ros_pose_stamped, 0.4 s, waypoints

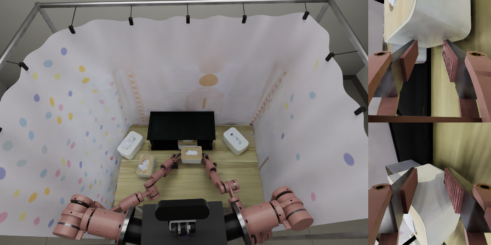R 410 -144 73, 78 19 -60, -62 4 -79, 33. L 421 21 64, 65 -52 -55, -63 3 -78, 31. Camera -85 -11 1402, 50 -1 -86, -4 -100 -1
right_pose: {position: {x: 0.4102, y: -0.1441, z: 0.0727}, orientation: {x: -0.649, y: 0.615, z: -0.243, w: 0.376}}
right_gripper: {position: 0.0332}
left_pose: {position: {x: 0.4212, y: 0.0205, z: 0.0639}, orientation: {x: -0.524, y: 0.707, z: -0.460, w: 0.123}}
left_gripper: {position: 0.0314}

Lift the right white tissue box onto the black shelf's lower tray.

right_pose: {position: {x: 0.4293, y: -0.1408, z: 0.0737}, orientation: {x: -0.651, y: 0.610, z: -0.241, w: 0.381}}
right_gripper: {position: 0.0315}
left_pose: {position: {x: 0.4418, y: 0.0211, z: 0.0646}, orientation: {x: -0.516, y: 0.710, z: -0.463, w: 0.121}}
left_gripper: {position: 0.0306}
